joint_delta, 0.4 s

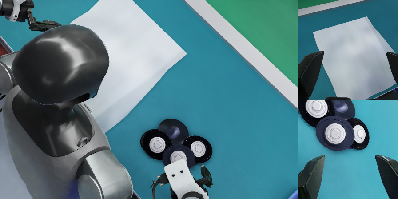R joints 15 -25 -19 -21 -18 -9 68, 177 -190 91, 46 52 -72, 88 -34 33, 62. L joints 16 39 75 -50 -15 77 -85, 153 279 237, 75 -32 -58, -36 -93 5, 82. Camera -51 -319 1230, 22 27 -94, 78 -63 0

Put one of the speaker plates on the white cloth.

R468483571525410440480495
